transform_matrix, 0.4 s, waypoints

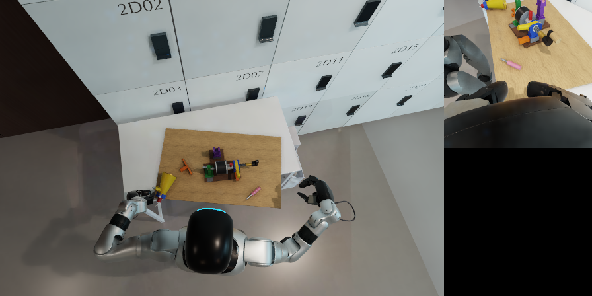R 237 -316 157, 15 80 -58, 97 -22 -6, 22, tips -27 71 135, -27 99 127, -55 42 57. L 192 273 71, 60 -54 -60, 25 83 -50, 21, tips 25 67 127, 30 97 126, 56 43 50. Camera -14 -21 1181, 36 2 -93, 8 -100 1
right matrix: 0.180 0.973 0.146 0.237 0.550 -0.223 0.805 -0.316 0.815 -0.064 -0.575 0.157; gripper: 0.022; thumb: -0.027 0.071 0.135; index: -0.027 0.099 0.127; middle: -0.055 0.042 0.057
left matrix: -0.762 0.254 0.596 0.192 -0.144 0.831 -0.538 0.273 -0.631 -0.496 -0.596 0.071; gripper: 0.021; thumb: 0.025 0.067 0.127; index: 0.030 0.097 0.126; middle: 0.056 0.043 0.050

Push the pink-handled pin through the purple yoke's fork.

right matrix: 0.183 0.972 0.148 0.238 0.550 -0.226 0.804 -0.316 0.815 -0.066 -0.576 0.157; gripper: 0.028; thumb: -0.026 0.072 0.134; index: -0.026 0.098 0.126
left matrix: -0.715 0.467 0.520 0.197 0.127 0.818 -0.561 0.283 -0.687 -0.335 -0.644 0.107; gripper: 0.027; thumb: 0.025 0.069 0.127
